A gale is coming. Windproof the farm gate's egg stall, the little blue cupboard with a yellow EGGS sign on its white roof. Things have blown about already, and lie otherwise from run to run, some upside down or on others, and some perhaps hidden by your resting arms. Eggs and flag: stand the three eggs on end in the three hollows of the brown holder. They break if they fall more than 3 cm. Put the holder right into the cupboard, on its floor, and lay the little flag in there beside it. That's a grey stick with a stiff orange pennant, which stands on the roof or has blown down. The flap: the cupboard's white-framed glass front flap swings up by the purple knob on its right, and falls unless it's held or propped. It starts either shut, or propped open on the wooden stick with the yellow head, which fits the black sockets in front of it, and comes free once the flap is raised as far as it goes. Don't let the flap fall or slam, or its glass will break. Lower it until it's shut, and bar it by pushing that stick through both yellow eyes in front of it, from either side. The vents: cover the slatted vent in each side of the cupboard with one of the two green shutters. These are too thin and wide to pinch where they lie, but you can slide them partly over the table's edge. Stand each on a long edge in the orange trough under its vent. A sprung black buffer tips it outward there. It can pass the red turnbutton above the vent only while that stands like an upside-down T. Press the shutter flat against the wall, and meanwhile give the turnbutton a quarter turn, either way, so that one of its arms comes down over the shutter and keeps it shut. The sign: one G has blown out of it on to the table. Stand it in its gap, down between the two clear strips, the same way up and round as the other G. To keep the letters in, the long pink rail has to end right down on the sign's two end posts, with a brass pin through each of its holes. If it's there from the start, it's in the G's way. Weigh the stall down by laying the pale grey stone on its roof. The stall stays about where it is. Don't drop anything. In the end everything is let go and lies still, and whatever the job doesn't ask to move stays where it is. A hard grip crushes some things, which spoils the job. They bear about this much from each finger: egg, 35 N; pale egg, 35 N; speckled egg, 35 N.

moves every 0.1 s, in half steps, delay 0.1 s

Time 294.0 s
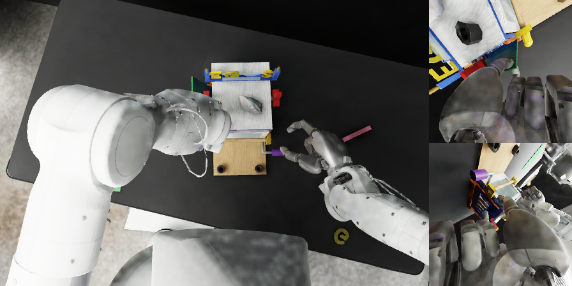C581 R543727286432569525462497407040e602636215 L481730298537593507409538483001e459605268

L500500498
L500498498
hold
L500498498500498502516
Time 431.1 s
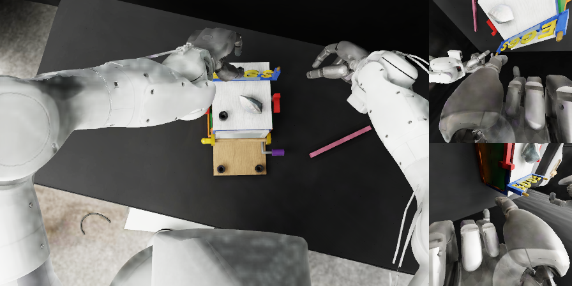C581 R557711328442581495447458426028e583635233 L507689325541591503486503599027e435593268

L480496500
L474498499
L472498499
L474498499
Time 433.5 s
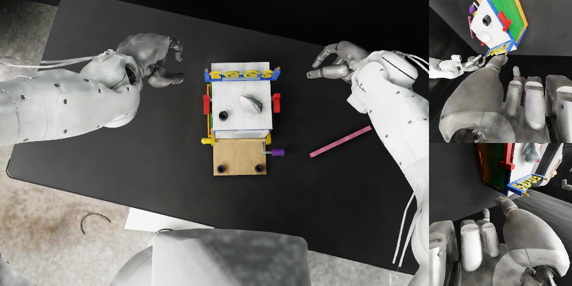C581 R557711328442581495447458426028e583635233 L474688322541591503486503599027e412587260

L484498498
L486500499
L486500499
L488500497
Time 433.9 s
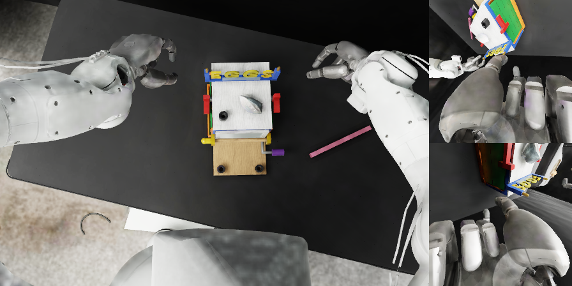C581 R557711328442581495447458426028e583635233 L471688321541591503486503599027e410586259

L490500497
L490500499
L490500499
L492500499
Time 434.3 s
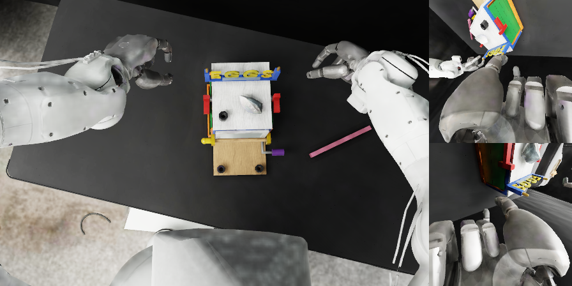C581 R557711328442581495447458426028e583635233 L468688321541591503486503599027e408586258

L494500499
L494500499
L494500499
L494500499
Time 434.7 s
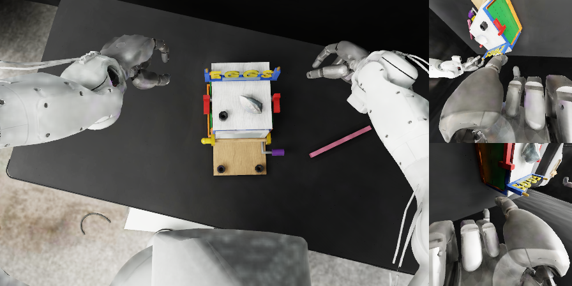C581 R557711328442581495447458426028e583635233 L467688321541591503486503599027e407586257

L494500499
L494498499
L494498499
L494500499
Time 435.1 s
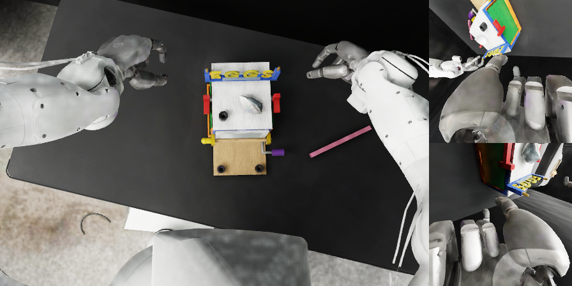C581 R557711328442581495447458426028e583635233 L466687321541591503486503599027e406586257

L494500499
L494500499
L494500499
hold
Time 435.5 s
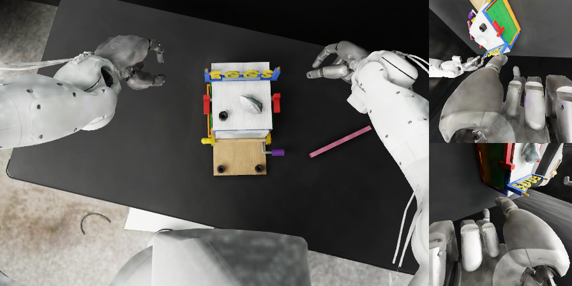C581 R557711328442581495447458426028e583635233 L464687320541591503486503599027e406586256

hold
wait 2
R508504501504498496500e502500500
R526516501511494487500e506500495
R548528499520486478500e513500491
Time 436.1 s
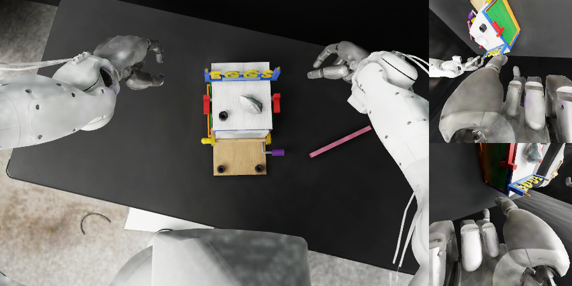C581 R558712328445583496447461424028e584635233 L464687320541591503486503599027e405586256

R563536492527474469500e517498488
R568542479530462463500e522496484
R565546463530450461500e524496481
R556552442526440461500e524496479
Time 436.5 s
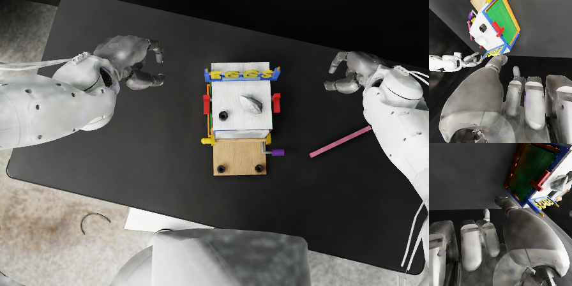C581 R572721325467594504462491408028e588635230 L464687320541591503486503599027e405586256

R546556419519430466500e524496479
R538558398507426471500e522498480
R533556388500430476500e520498480
R527548391496440484500e516498484
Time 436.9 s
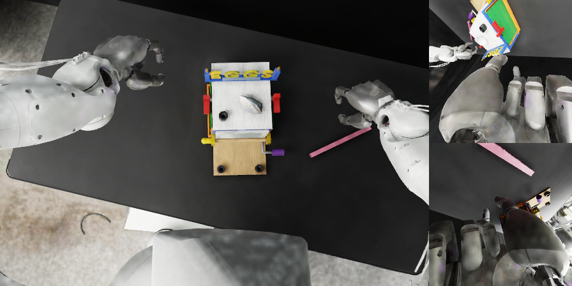C581 R581734305489599503516505401028e592634226 L464687320541591503486503599027e405586256

R523536409495454490500e513498487
R514520444495472494500e507500493
R506508481498490498500e502500498
R500500498
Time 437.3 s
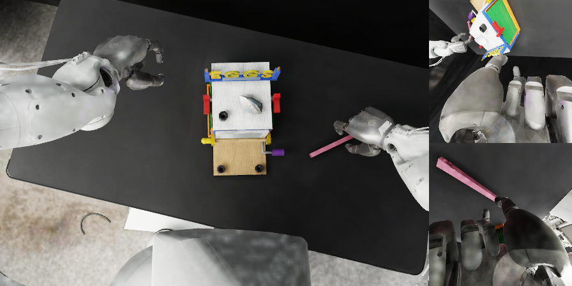C581 R585740290496600498543500410028e595634224 L464687320541591503486503599027e405586256

hold
hold
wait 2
R504512502500502498500
R508522501500504498500
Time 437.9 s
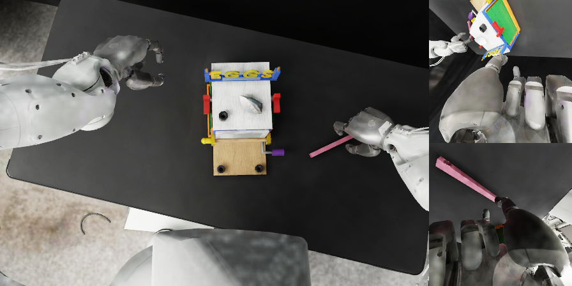C581 R585741289496600498544500410028e595634224 L464687320541591503486503599027e405586256

R506526499500506500500
R502518500
R500518498
R500524498
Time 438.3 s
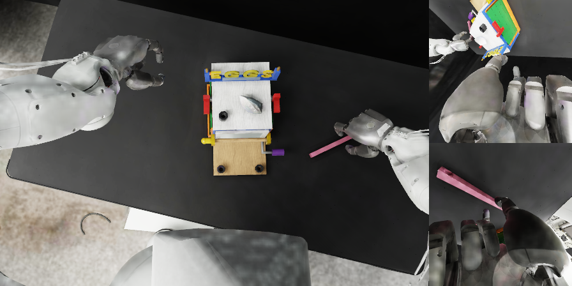C581 R587745289497600498541500409028e594638224 L464687320541591503486503599027e405586256

R498522498
R498514498
R500514498
R500508496
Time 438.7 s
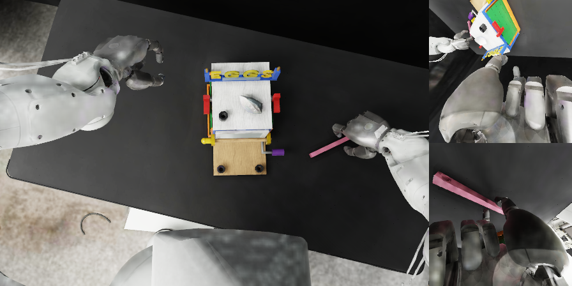C581 R587749289497600498541500409028e592641224 L464687320541591503486503599027e405586256

R499502494
R503500494
R503500494
R503498494
